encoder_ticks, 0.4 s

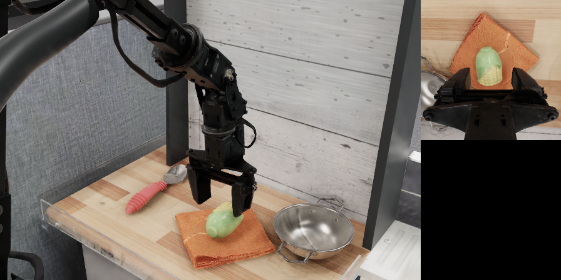R joints 5 13 24 -1 51 4, 304 16 58, -1 -7 -100, -1 100 -7, 55. Camera -112 -297 403, 70 55 -45, 62 -78 0
2104,2194,2324,2034,2630,2094,55

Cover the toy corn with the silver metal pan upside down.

1928,2225,2263,2282,2808,2101,56
